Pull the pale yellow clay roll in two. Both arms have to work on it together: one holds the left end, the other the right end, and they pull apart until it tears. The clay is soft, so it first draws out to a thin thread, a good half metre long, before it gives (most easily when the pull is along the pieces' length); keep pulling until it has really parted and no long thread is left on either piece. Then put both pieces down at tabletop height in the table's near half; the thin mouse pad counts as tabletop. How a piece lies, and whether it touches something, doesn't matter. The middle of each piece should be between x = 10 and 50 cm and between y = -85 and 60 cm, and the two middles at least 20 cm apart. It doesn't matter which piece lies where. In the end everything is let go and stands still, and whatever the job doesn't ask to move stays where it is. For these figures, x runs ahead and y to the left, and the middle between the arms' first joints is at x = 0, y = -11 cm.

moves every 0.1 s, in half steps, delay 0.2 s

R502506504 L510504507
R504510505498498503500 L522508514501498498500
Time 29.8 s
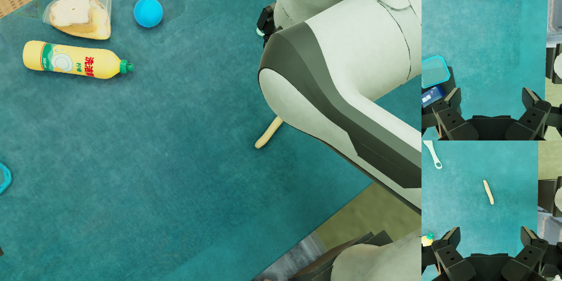C572 R530677334498600500553501415085e595595234 L425679267502600501554500416085e488594167

R508522513497496505491 L544518527501494498491
R511530517494494506491 L554524534501494498491
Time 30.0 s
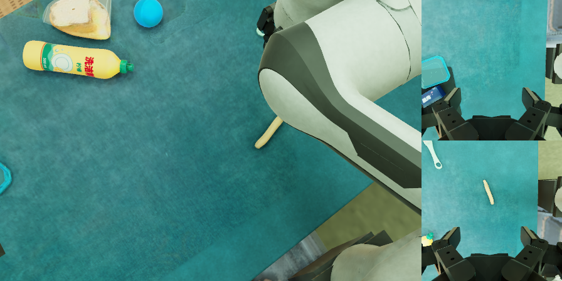C572 R531678335497600499554501416085e595594234 L427679268503600501555499416085e488594167

R509530516494494506494 L552524535503496499494
R507528514494494506500 L549522535504494498500
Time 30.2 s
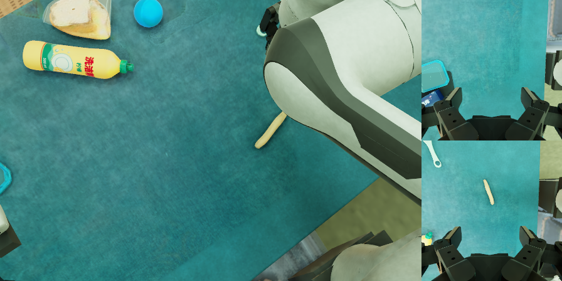C572 R532681336495600497556500417076e594594236 L433682271503600501556499417076e488594167

R507526514496494507500 L550522533502494497500
R509530516496494507500 L559526537501494498500
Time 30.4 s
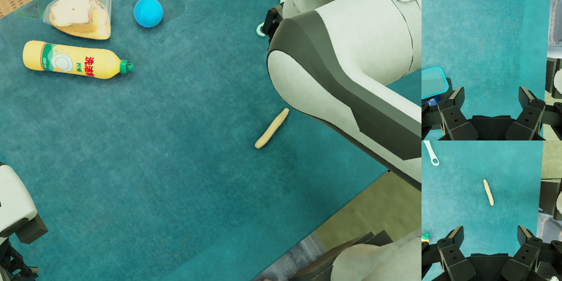C572 R533684338494600495557500418076e594593238 L438684274504600503558500419076e487593168

R505522511497496505500 L542518528
R505522511494496506491 L540518527501496498491
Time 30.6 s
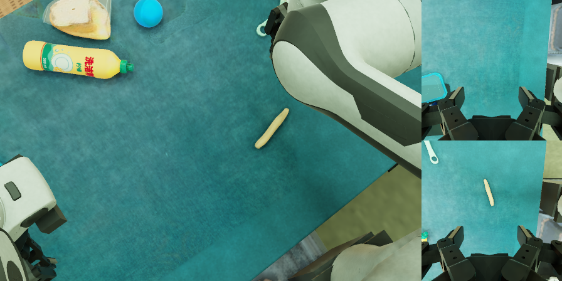C572 R534687339492599493559500419076e593592240 L444686278504600503560500420076e487593169

R505524511494496506491 L545520530502494497491
R509532518493494507494 L560528540502494497494
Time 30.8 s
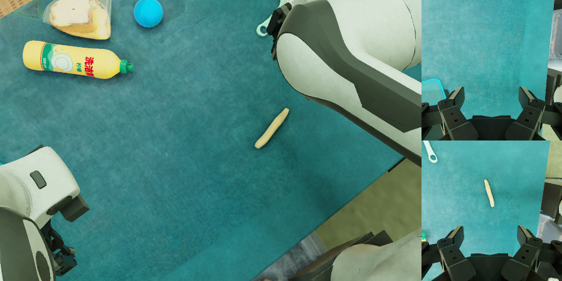C572 R535688340490599492560499420073e593591243 L447688280505600504561500420073e486592170

R506522513497496505500 L542520528
R503520509497496505500 L538518526504496498500
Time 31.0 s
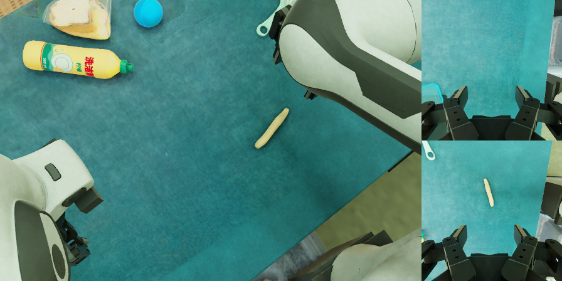C572 R536692341488599489562498421067e592590245 L454690284505600504562500422067e485591172

R505524511497494505500 L545520530504494498500
R509534516494494508500 L564528538501494498495
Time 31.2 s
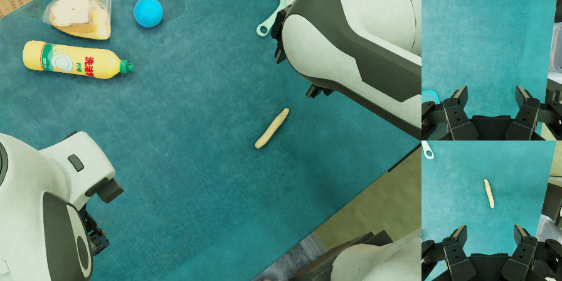C572 R536693342487598488563499422067e591590248 L457692286506600505563500423067e484590174

R506526513497496505500 L542522528501496498495
R503520509497496505491 L536516529502496497493
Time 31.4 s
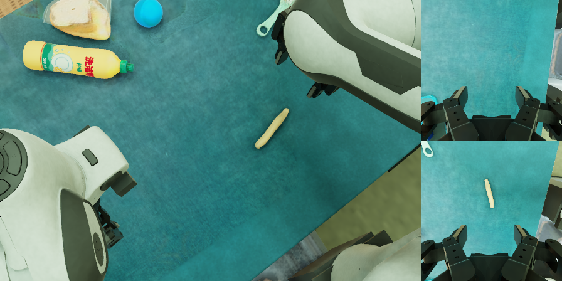C572 R538697343485598486565499424067e590589250 L464695290506600506565500424066e484590177

R503522509495496504491 L545520530502494497500
R509534516493496507494 L563528540501494498500
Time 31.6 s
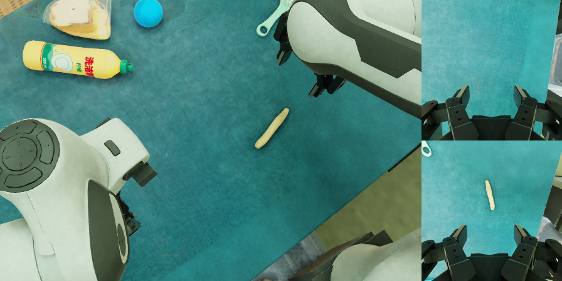C572 R538699344484598485566499425064e590588253 L467696292507600507566501425061e483589180

R504526515495496504500 L544520532
R502522511497496505500 L534518528501496498495
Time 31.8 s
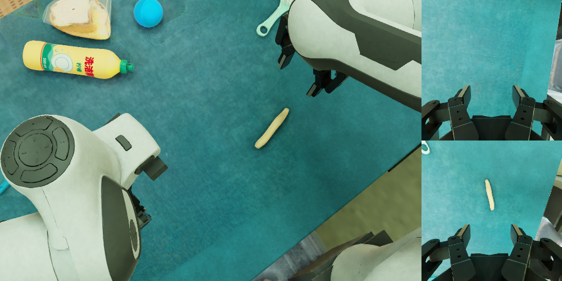C572 R539702345482597482567498426058e588588256 L474699296507599507567501426059e482588183

R503522509496494507500 L543520529502494497495
R510534514494494508500 L564530538502494497500
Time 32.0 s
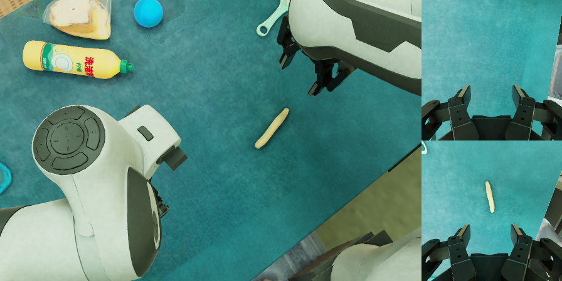C572 R539704346482596480568498427058e587587259 L476701298508599508568501427057e482588187

R506526513497496505500 L543522529
R501522510497496505492 L536518529501496498500
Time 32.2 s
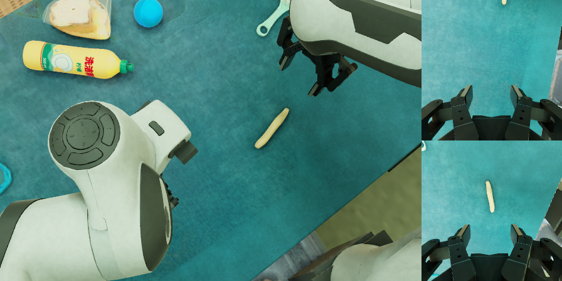C572 R541708347479595478570499428058e585587262 L483704302509599509569500428053e481587191

R502524508495496504492 L542522531503494499500
R508536513494494506495 L559532537503494499500
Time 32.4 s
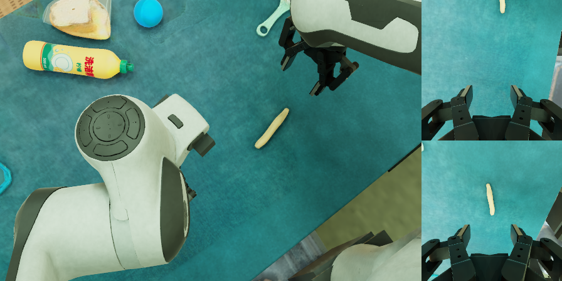C572 R540709348478595477571499429055e584587266 L486705304509599509570500429053e480587195

R504526512495496504500 L540524527
R502522508497496505495 L532518528501496498492
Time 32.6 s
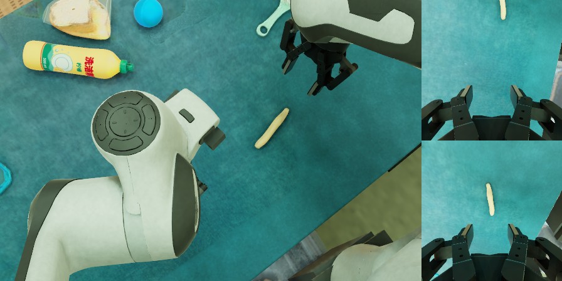C572 R542713349477594474572498431050e582587269 L493709308509599511572501430053e479587200

R504524508496496507495 L541522532501494498492
R506536509493494507500 L561534538501494498494
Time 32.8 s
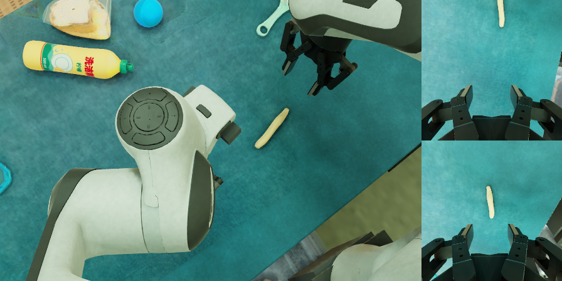C572 R542715350476593473573499432048e580587272 L495710310510599511573500431051e478587205

R503528509495496504500 L540526529
R497522508497496505500 L532520528503496499500
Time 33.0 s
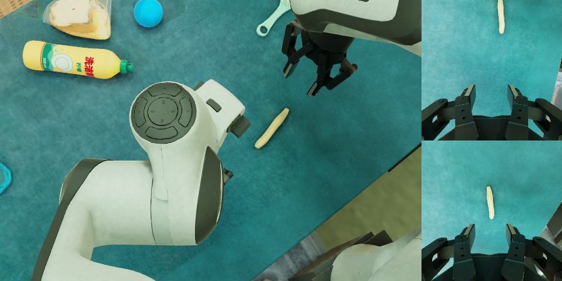C572 R543719350475592470575499433045e577587276 L502714313510599511574500433045e477588210

R499524504496496507500 L539524531503494499500
R506536506494494506500 L559538537502494497500
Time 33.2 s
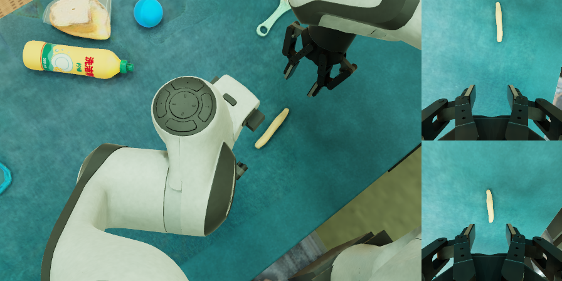C572 R542721351474591469576499435045e575588279 L505715316510599512575500434045e476589216

R504528508495496504500 L539530528
R497522505497498505500 L530524527503496499500
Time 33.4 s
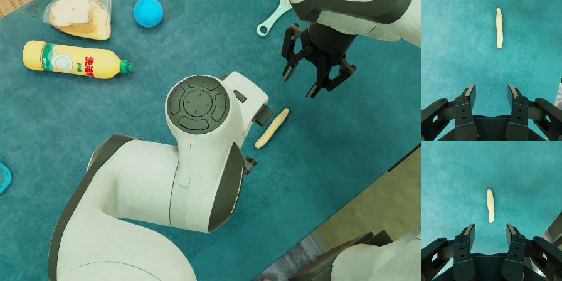C572 R544725351473590466577499436045e573589283 L512719319511598513576500435045e474590221

R497526501497496505500 L536528529502494501500
R502536501495496504500 L556540535
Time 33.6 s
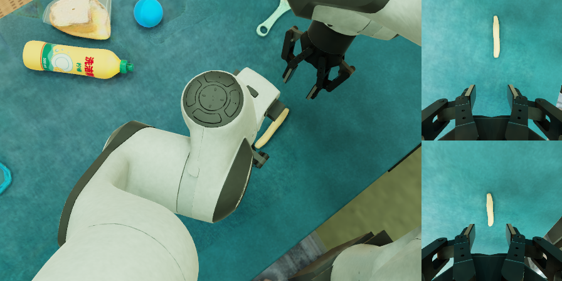C572 R543726351472589465577500437045e570589286 L513721322511598514577500436045e473592227

R501530503 L536534529501498498500
R496518502 L518524524
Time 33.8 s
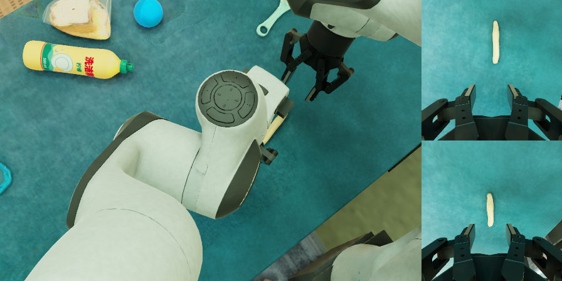C572 R543730351471588463579499438045e568591289 L520726324512598514578499437045e473595232

R497514498 L516524513
R498518496501498503500 L520530513
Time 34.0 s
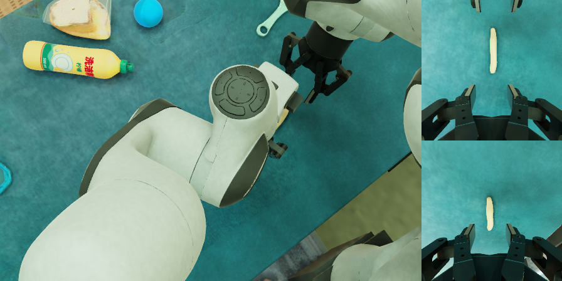C572 R543732351471588462579500438045e566591291 L522728327512598515578500438045e473597237

R498518496 L513526516
R498514499 L507516514
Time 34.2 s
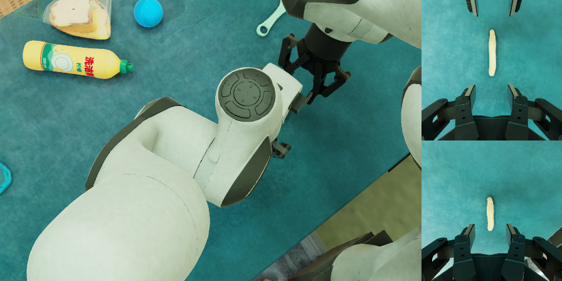C572 R543734351471588462579500439045e566592292 L524731328512598515578500438045e474599239

R497510501 L509512508
R498510499 L510514507
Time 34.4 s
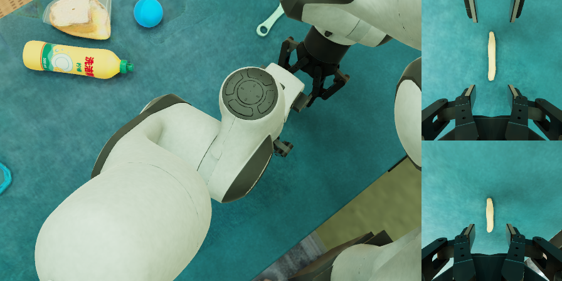C572 R542735350470588462579500439045e565592293 L525733329512598515578500438045e474600242

R500510500 L506514509
R500510500 L505512511
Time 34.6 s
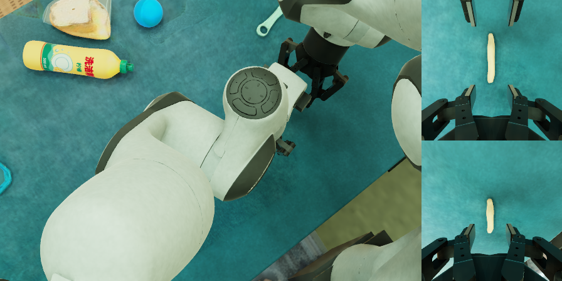C572 R542736350470588462579501439045e565592293 L526734329512598515578500438045e474601243

R500508500 L508512510
R498506499 L506510506
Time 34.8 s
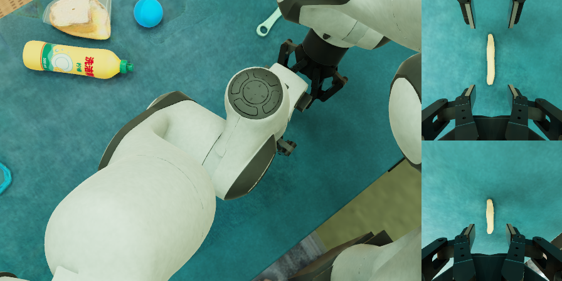C572 R542736350470588462579501439045e564593294 L527735330512598515578500438045e475602244

L502506504
hold
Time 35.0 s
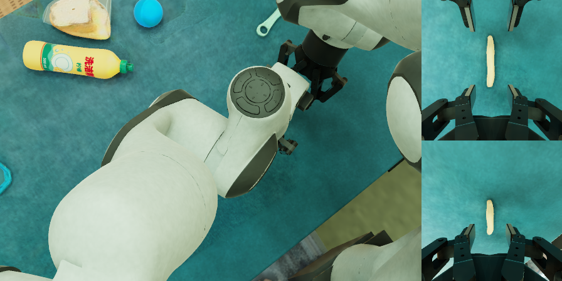C572 R542737350470588462579500439045e564593294 L528736331512598515578500438045e475603245

hold
hold
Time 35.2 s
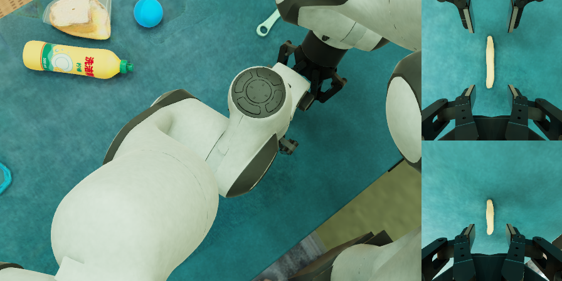C572 R542737350470588462579501439045e564593294 L527736331512598515578500438045e475603245

R493526493 L499524504
R487542487 L500546507
R486544486 L503550507
R489530491 L503536507
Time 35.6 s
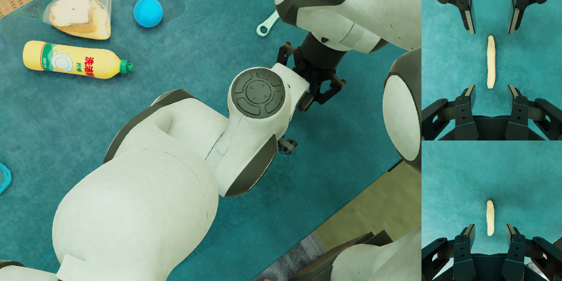C572 R541741348470588462579501439045e562594296 L527740331511598515578500438045e476605248

R490520493 L502522508
R492524490 L504522505
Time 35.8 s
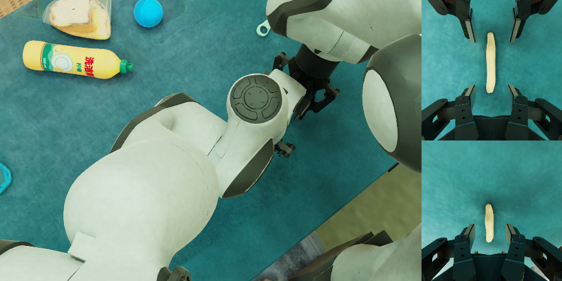C572 R540744347470588462579501439045e560595298 L527745332512598515578500438045e476607250

R493522493 L504526505
R493514496 L501518503
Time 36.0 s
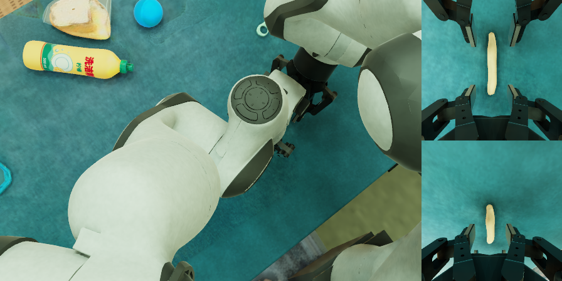C572 R539747346470588462579500439045e558596299 L528747332512598515578500438045e477609252

R497508498 L499512504
R496510495 L502512504
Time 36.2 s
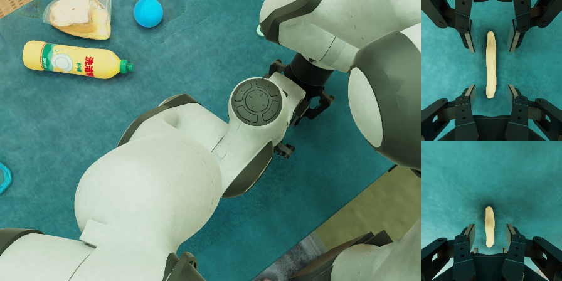C572 R538749346470588462579501439045e557597300 L528749332512598515578500438045e477610253

R496514495 L502514504
R494514494 L502516504
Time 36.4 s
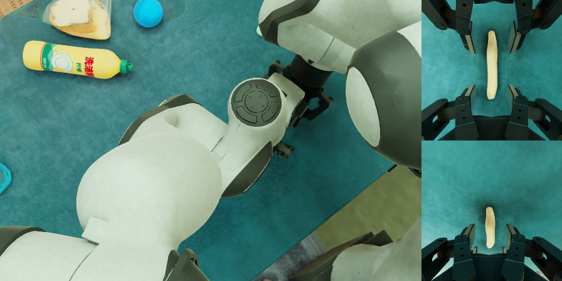C572 R538749345470588462579501439045e557597301 L528750333512598515578500438045e478611254

R497510498 L501510503
L502504501
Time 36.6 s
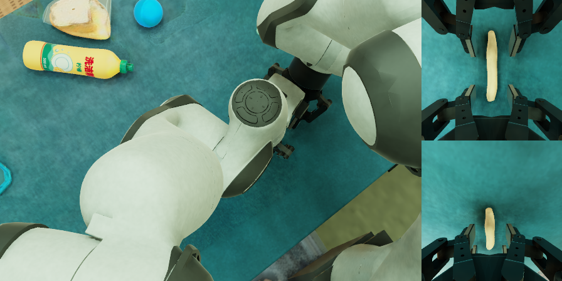C572 R538751344470588462579500439045e556598301 L528751333512598515578500438045e478612255

hold
hold
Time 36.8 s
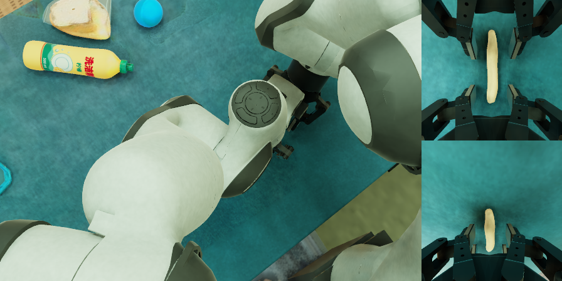C572 R537752344470588462579501439045e556598302 L528752333512598515578500438045e478612255

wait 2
R500500500500498500460 L500500500500500500460
R500500500500498500460 L500502500500500500460
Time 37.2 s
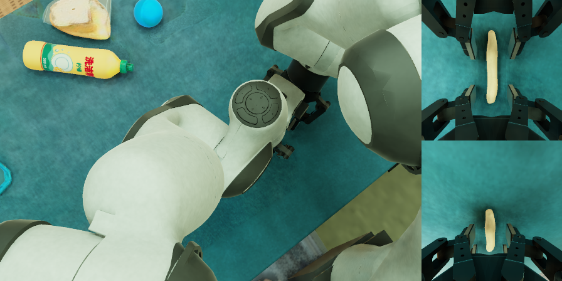C572 R537751344470588462579501439045e556598302 L528752333512598515578500438045e478612255

R500500500498500499460 L500502500500500500460
R500500500498500499468 L500502500500500500469
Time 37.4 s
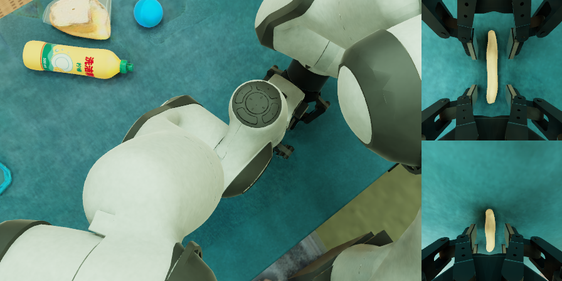C572 R537751345470588462579501439032e556598302 L528752333512598515578500438031e478612255

R500500500498500499477 L500502500500500500478
R501500498500500500485 L500502500500500500488
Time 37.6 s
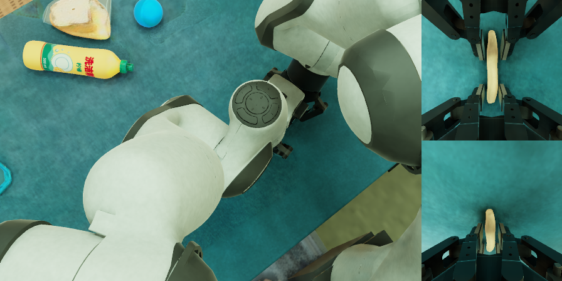C572 R537751345470588462579500439014e556598302 L528752333512598515578500438012e478612255

R501500498500500500489 L500502500500500500490
R501500498500500500489 L499500502500500500490
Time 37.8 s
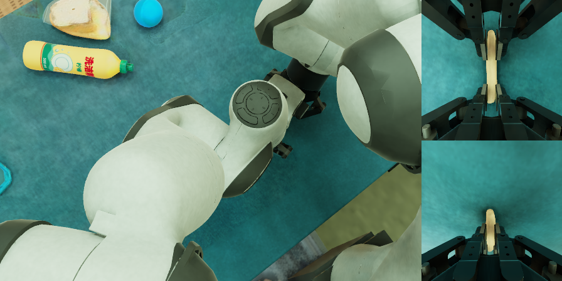C572 R537751345470588462579500439011e556598302 L528752333512598515578500438010e478612255

R503500502500500500489 L497500498500500500490
R507500507 L493500493
R514498514 L486498486
R520498523 L480498477
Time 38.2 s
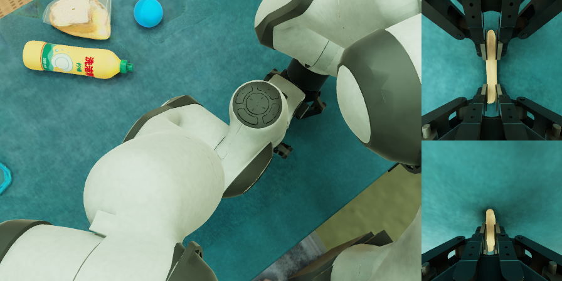C572 R537751345470588462579500439011e556598302 L528752333512598515578500438010e478612255

R523494527 L472494469
R517490526 L477488470
